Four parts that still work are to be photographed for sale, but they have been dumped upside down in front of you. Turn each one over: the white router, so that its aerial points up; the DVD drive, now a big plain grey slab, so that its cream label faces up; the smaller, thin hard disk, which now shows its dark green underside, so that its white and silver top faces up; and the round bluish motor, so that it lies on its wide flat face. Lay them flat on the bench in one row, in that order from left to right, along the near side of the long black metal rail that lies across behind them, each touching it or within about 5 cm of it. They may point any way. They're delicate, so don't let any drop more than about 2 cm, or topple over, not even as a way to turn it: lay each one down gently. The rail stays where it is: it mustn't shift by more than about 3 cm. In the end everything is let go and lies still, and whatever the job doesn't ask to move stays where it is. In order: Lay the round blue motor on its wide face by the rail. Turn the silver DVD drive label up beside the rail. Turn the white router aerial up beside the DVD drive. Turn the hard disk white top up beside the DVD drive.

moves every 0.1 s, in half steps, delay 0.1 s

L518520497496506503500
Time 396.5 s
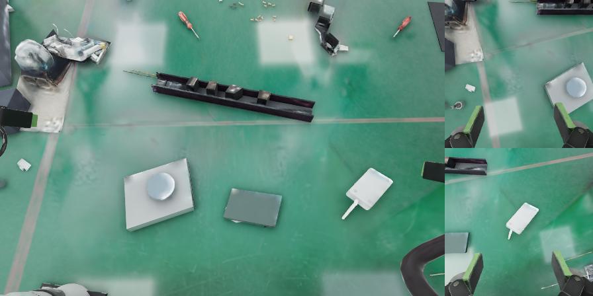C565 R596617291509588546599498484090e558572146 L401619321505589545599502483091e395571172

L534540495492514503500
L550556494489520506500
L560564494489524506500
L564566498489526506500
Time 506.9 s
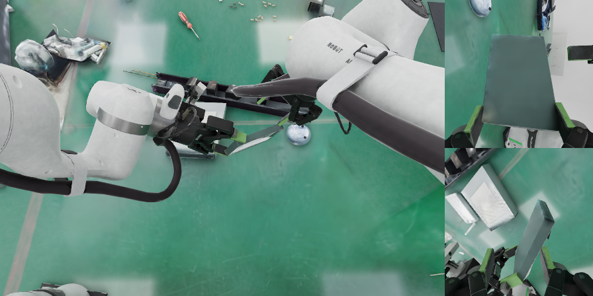C565 R527648341460591507570536438065e566547225 L511663326590542487542409493090e416551259

R499498504
hold
hold
hold
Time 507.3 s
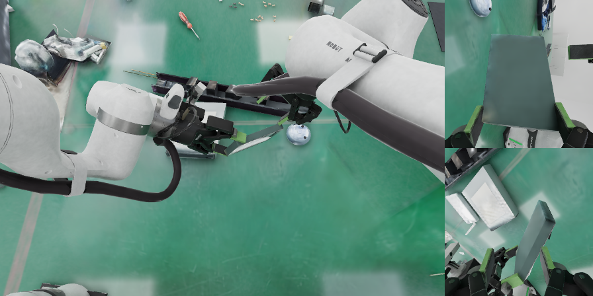C565 R527648342460591507570536438065e566547225 L511663326590542487542409493090e416551259

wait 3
R504506489494514503500
R507512479488528504500
R511520468484540503500
R514524459482546503500
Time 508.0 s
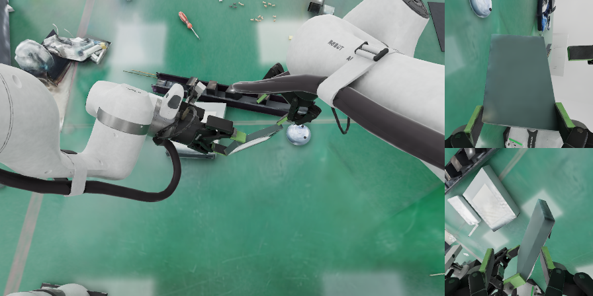C565 R527649341459591507564534431065e566547225 L511663326590542487542409494090e416551259

R513526455482548503500
R510524452484548503500
R504526459488536502500
R497530466494524499500
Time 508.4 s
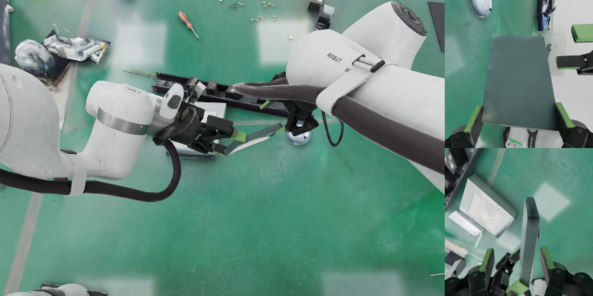C565 R528654338458591508547528416065e566547224 L511663326590542487542409494090e416551259

R490532475498514498500
R487532480500510498500
R485528484500506498500
R488528488
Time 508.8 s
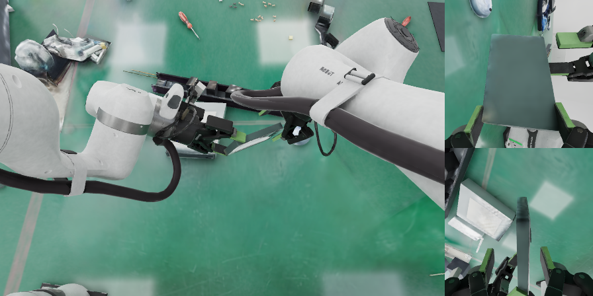C565 R527657336459591508543528414065e566547224 L511663326590542487542409494090e416551259

R491526491
R492526491
R492522491
R494520489
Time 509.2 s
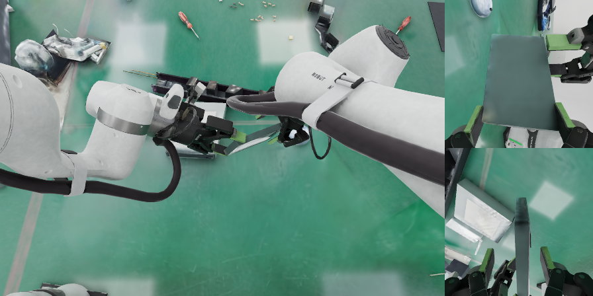C565 R525661336459591508543527414065e565547226 L511663326590542487542409494090e416551260

R494520487
R496516486
R496512486
R498508488
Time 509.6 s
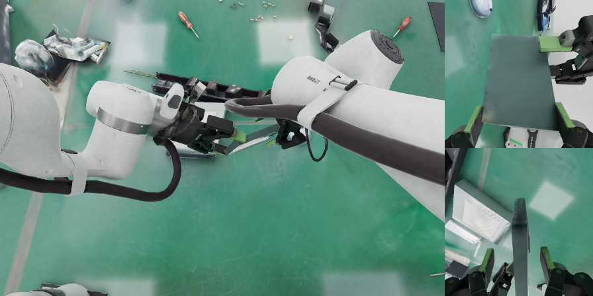C565 R525663336459591508542527413065e565547227 L511663326590542487542409494090e416551260

R498506490502502500460
R500506490502502500460
R500506490502502500460
R500504490502500500460
